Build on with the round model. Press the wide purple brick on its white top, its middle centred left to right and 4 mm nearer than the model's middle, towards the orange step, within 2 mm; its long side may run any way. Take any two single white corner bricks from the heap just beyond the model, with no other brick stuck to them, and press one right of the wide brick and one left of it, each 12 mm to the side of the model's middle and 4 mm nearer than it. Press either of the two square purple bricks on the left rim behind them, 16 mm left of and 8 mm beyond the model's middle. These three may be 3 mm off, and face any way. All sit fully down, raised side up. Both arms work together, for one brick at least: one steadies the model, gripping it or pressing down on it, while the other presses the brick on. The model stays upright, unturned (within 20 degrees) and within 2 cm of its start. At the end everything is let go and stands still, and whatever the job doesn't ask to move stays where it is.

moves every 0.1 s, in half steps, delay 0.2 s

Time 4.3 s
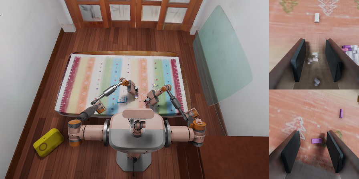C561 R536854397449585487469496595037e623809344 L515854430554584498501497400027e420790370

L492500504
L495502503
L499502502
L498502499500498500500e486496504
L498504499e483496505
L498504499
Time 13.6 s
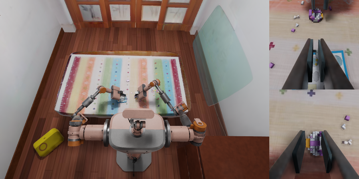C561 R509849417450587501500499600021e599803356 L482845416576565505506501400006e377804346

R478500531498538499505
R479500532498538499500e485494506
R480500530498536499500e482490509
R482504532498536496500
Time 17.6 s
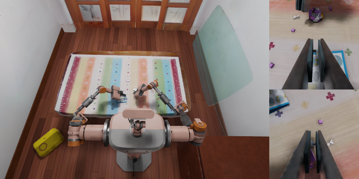C561 R507848422450585517529498596006e604802357 L482845416576565505506501400006e377804346

R529500467504462501500
R523510475503468503500
R512514489498482499500
R503516503495492496500
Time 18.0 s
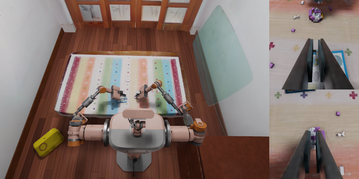C561 R512848414446584504500495600006e610802357 L482845416576565505506501400006e377804346

R497508503
hold
hold
hold
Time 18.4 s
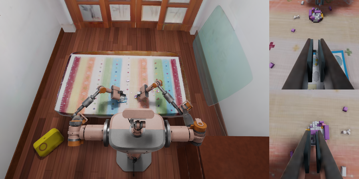C561 R513850415448585501497497600006e610801358 L482845416576565505506501400006e377804346

hold
R496502502
R493504502498500499500
R496506502497498497500
R497506503
R499506502498498499500
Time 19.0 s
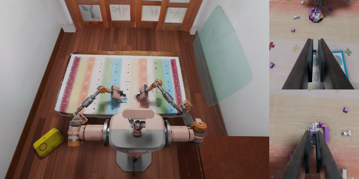C561 R513851415449586500496498600006e609801358 L482845416576565505506501400006e377804346

R499506502
hold
hold
hold
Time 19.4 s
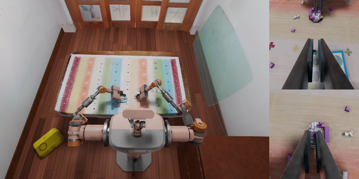C561 R512852415449586498495499600006e608800359 L482845416576565505506501400006e377804346

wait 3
R500502500
R500504500
R500504500
R500504500
R500504500
R500506500
R500506500
R501506498e489506494
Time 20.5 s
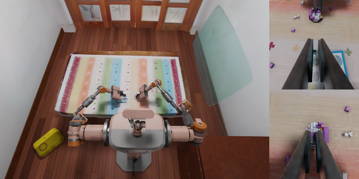C561 R512852416449586498495499600006e607800359 L482845416576565505506501400006e377804346

R501506498e489506494
R500506500
R500500500
hold
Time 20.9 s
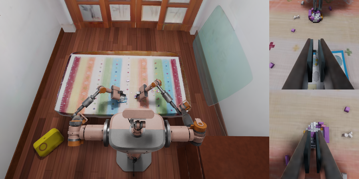C561 R512853416449586499495499600006e607801358 L482845416576565505506501400006e377804346

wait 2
R501500498
R501496498
R500494497500500500514
R501496498
R500484500500500500496
R499472502500500500493
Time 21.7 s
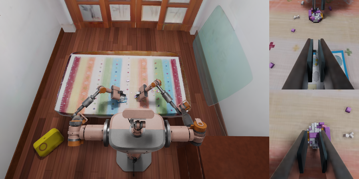C561 R512852415449586498494499600020e607801358 L482845416576565505506501400006e377804346

R500480503499500517500
R501492506498500534500
R506502505497502539539
R506502505494502539539
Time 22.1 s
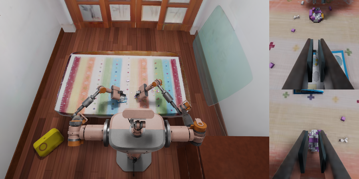C561 R511848415442581498493498600013e608802357 L482845416576565505506501400006e377804346

R506502505494502539520
R508502506494502539500
R505506504495502522500
R503512503498504506500
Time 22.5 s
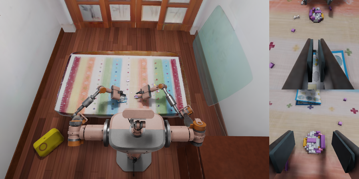C561 R512848416419559495492498600052e612808349 L482845416576565505506501400006e377804346

R500506503
hold
hold
hold
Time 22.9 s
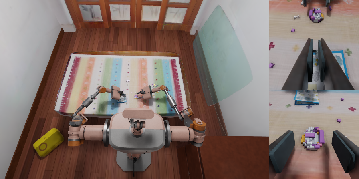C561 R514850417418557496495499600052e612809347 L482845416576565505506501400006e378804346

R496508499 L527502501498502509500
R490520497 L554502503496504515500
R488522496 L583500503496508520500
R491518495497502500500 L600500507494510526500
R494512498497502500494 L597498507495510525500
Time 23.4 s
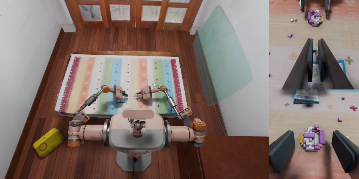C561 R512853417418557496495499600052e611810347 L491846416570572502504498400006e387802353

R496510499500502500494 L590496506497508523500e608468554
R497504500500502500484 L567504503496506517500e588476535
R498502499500500500485 L544514502497504513500
R500500500500500500494 L517516498501500506500
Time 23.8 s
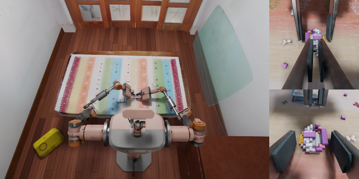C561 R511855416418557497496500600044e610810346 L508846417558581496500495400006e404797364

R500500500500500500494 L502516494504496501500
R500500500500500500494 L498510496
R500500500500500500504 L500504497
hold
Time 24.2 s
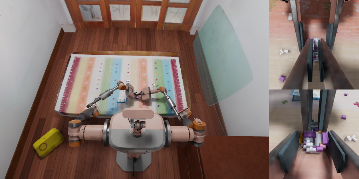C561 R511855416418557497496500600039e610810346 L511849417555584497500496400006e410796365

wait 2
L496502499
L493506499503498500500
L494508498
L497510495503498500500
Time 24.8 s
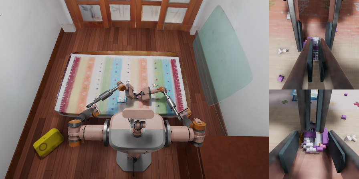C561 R511855416418557497496500600039e610810346 L511850417555584498501497400006e409798364

L497508495504496498500
L497508495
L498506496
Le506508492
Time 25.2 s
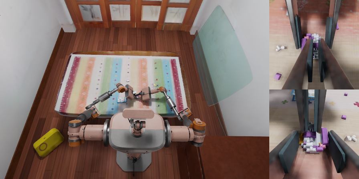C561 R511855416418557497496500600039e610810346 L510852416556583501503499400006e407800362

Le506506492
hold
hold
hold
